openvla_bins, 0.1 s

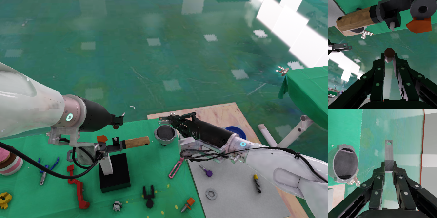R 27 39 715, -68 -26 68, -8 -90 -43, 13. L -143 39 613, 16 14 98, -98 -6 17, 14. Camera 763, 7 -65 -75

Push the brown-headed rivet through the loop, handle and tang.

127 128 121 137 127 116 0 128 128 128 128 128 128 0
